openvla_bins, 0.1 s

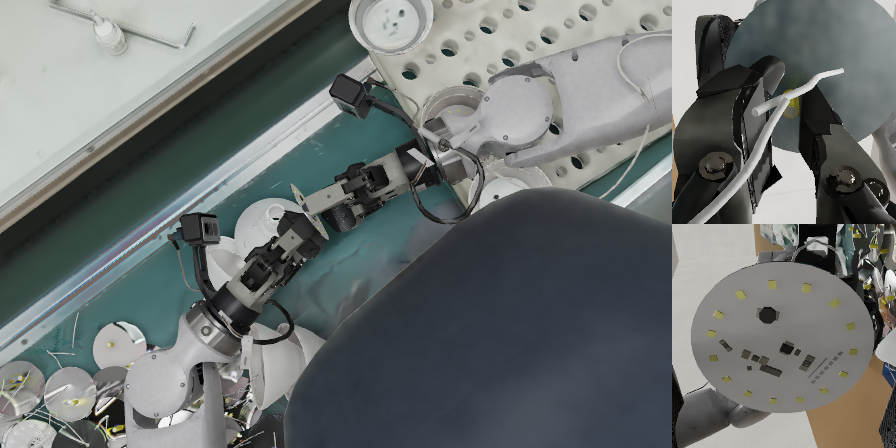R -23 -15 814, -91 40 13, 17 6 98, 93. L -35 1 824, 66 -75 -7, -16 -6 -98, 7. Camera 1049, 0 -16 -99

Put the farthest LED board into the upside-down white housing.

126 128 128 128 128 128 199 128 128 128 128 128 128 0
